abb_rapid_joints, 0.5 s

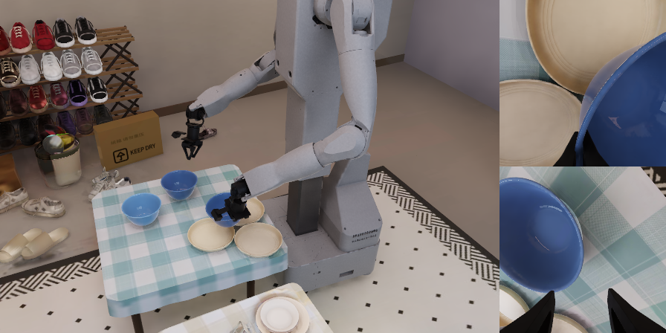R joints 1 -22 14 74 -96 -36 -44, 475 -269 160, 22 24 -95, -67 -67 -32, 44. L joints 7 33 -43 -73 89 44 -26, 409 193 126, 4 -32 -95, 17 -93 32, 4. Torso joints -240. Base. Camera 825 1534 1343, -28 -78 -56, -94 34 0
T_ROB_R: MoveAbsJ [1.4,-21.8,13.6,73.5,-96.3,-36.2,-44.2], vmax, fine, tool0;
T_ROB_R: g_MoveTo 44.2;
T_ROB_L: MoveAbsJ [6.5,33.2,-42.7,-72.5,88.9,44.5,-25.7], vmax, fine, tool0;
T_ROB_L: g_MoveTo 3.8;
Set_torso [-240.0];
Set_base [0.0,0.0,0.0];

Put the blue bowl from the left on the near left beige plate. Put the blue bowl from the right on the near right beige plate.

T_ROB_R: MoveAbsJ [1.0,-23.3,15.0,73.5,-97.5,-35.5,-44.2], vmax, fine, tool0;
T_ROB_R: g_MoveTo 45.3;
T_ROB_L: MoveAbsJ [6.7,42.9,-49.8,-75.4,87.6,42.4,-16.0], vmax, fine, tool0;
T_ROB_L: g_MoveTo 0.0;
